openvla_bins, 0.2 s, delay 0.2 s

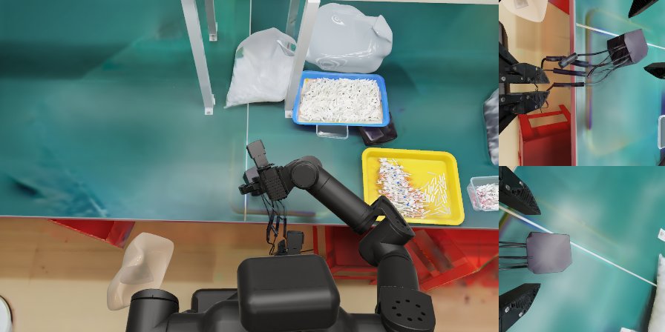R 37 48 1281, -17 3 99, 91 -38 17, 108. L 123 258 1250, 1 -26 97, 100 5 0, 15. Camera 1277, 1 -34 -94

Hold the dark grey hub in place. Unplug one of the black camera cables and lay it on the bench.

126 128 133 128 128 128 221 128 125 131 127 128 128 33
